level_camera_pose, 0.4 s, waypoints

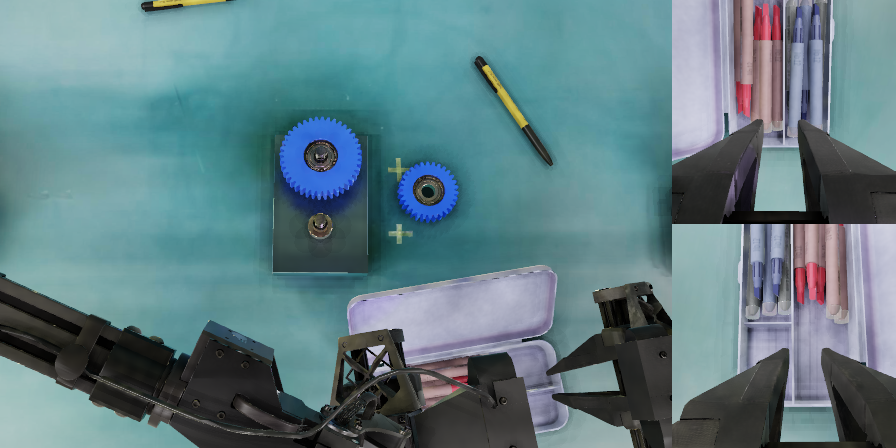R 227 715 -1, -66 74 -12, -17 1 99, 16. L 80 667 -31, 38 92 7, 16 1 -99, 17. Camera 804, 2 98 21, 100 -2 0
R557679250434574488483501599016 L520667242538592507516501401017

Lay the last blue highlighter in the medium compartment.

done
